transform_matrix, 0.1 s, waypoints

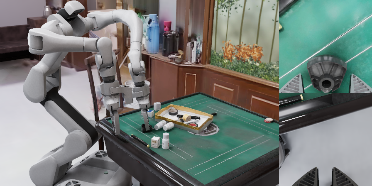R 446 -390 150, 14 -4 -99, 62 -78 11, 22. L 483 -56 37, 17 6 -98, -35 94 0, 75. Camera 1032 -1661 847, -33 88 -34, 94 35 0
right matrix: 0.772 0.621 0.136 0.446 0.631 -0.775 -0.038 -0.390 0.082 0.115 -0.990 0.150; gripper: 0.022
left matrix: -0.921 -0.352 0.167 0.483 -0.346 0.936 0.064 -0.056 -0.179 0.001 -0.984 0.037; gripper: 0.075

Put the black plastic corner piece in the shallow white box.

right matrix: 0.770 0.623 0.136 0.446 0.632 -0.774 -0.039 -0.389 0.081 0.116 -0.990 0.151; gripper: 0.023
left matrix: -0.923 -0.348 0.167 0.483 -0.342 0.938 0.062 -0.056 -0.178 0.000 -0.984 0.026; gripper: 0.076
